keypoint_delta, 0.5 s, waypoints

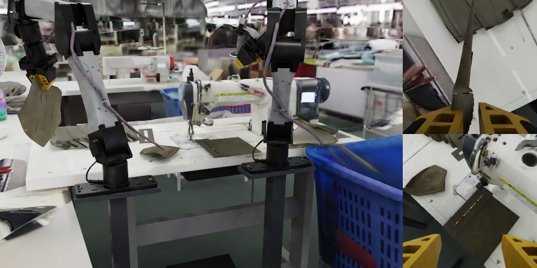R 133 125 1289, -63 70 35, 49 1 87, 50. L -479 185 1233, 6 97 25, 98 -1 -18, 9. Camera 418, 0 27 96, 100 0 0

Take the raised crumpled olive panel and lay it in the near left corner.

R505492502512514507528513507 L511523495484499507500499500
